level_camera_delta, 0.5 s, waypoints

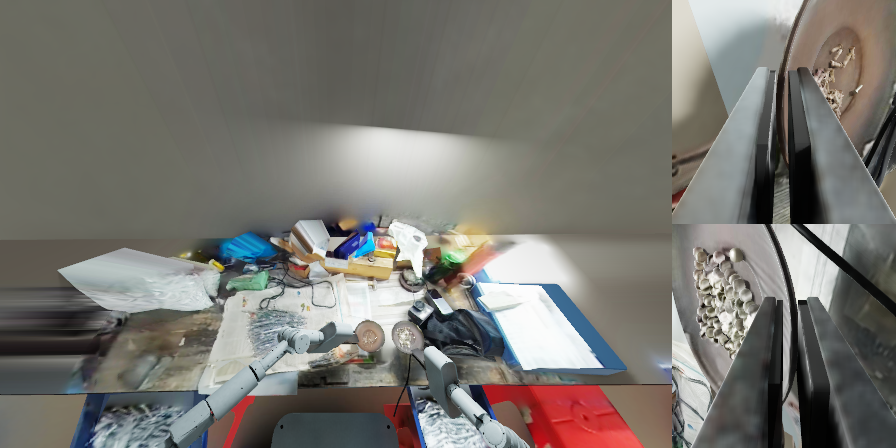R 281 873 236, -21 69 70, 19 73 -66, 4. L 72 916 296, 70 68 19, 66 -73 18, 4. Base. Camera 971, 0 71 70, 100 0 0

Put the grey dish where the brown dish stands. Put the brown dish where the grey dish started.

R500500500501501500496 L580516501501501501496 B499500500
